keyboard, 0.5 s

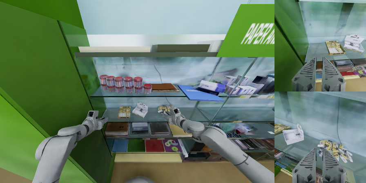R 265 552 535, -16 49 85, 93 -21 30, 28. L -280 540 461, 8 59 81, 100 0 -10, 25. Base. Camera 638, 0 50 87, 100 0 0

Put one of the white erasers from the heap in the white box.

R> d89 f32 s16 i1 q1 l3
